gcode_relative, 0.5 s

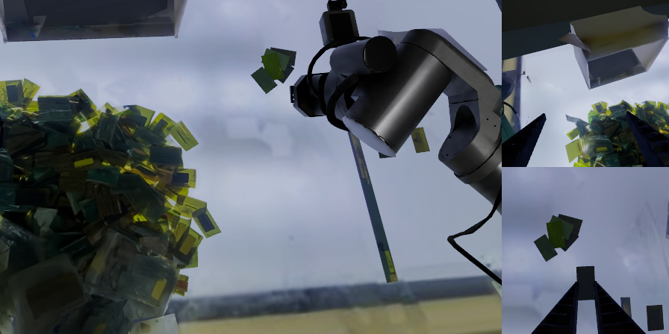R 478 -158 55, 43 -6 -90, 3 -100 8, 20. L 445 320 227, 81 -21 -55, -27 -96 -3, 103. Camera 159 193 847, 26 -27 -93, -15 -96 24

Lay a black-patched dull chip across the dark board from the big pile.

T1 G91 G1 X-22.4 Y-22.8 Z3.0 A0.5 B0.2 C0.3 S14.2
